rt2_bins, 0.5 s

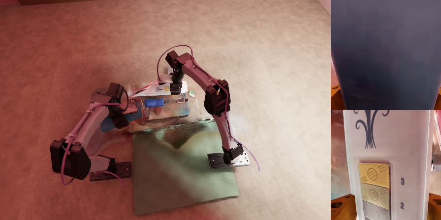R 419 -55 96, 3 23 -97, 100 -1 3, 63. L 249 232 130, 20 -2 -98, -93 -32 -19, 81. Camera -161 27 948, 46 -3 -89, -9 -100 -2

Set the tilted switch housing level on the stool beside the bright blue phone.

0 129 128 124 129 129 128 141 128 128 128 128 128 128 91
